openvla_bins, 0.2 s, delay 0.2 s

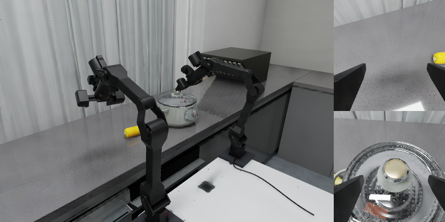R 85 -135 1374, -59 42 69, 62 -30 72, 86. L -293 -26 1010, -45 41 79, 84 -10 53, 86. Camera 638, 0 -92 -40

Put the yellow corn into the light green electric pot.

128 128 128 128 128 128 255 141 136 167 111 173 154 255
